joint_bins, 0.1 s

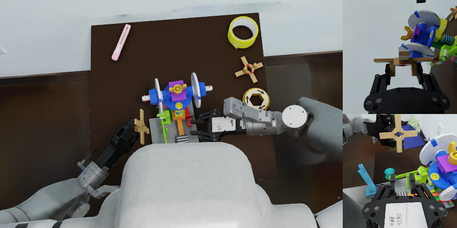R joints 39 58 -89 -91 47 -23 35, 294 -50 198, 6 95 -31, 99 -8 -7, 24. L joints -2 47 71 -79 49 -7 63, 297 114 188, 72 -67 17, -5 -29 -95, 43. Camera 10 23 1291, 28 -1 -96, -3 -100 0

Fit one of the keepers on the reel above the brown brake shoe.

129 130 129 134 132 123 136 88 129 128 122 127 130 133 119 108
